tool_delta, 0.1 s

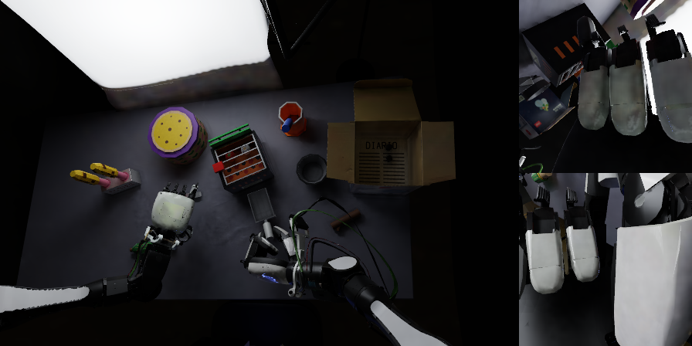R -138 804 26, -14 91 39, 94 1 33, 17, tips 40 92 66, 43 49 71, 22 73 5, 37 71 -9, 48 71 -25. L -358 808 99, 42 89 15, 21 -26 94, 88, tips 39 -131 73, 40 -15 78, 22 -72 11, 34 -72 -3, 47 -70 -18. Camera 867, -19 96 22, 98 20 0

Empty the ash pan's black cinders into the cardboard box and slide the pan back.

R497498516502500498483t500500500i500500500 L500500500500500500505t500501500i500499500
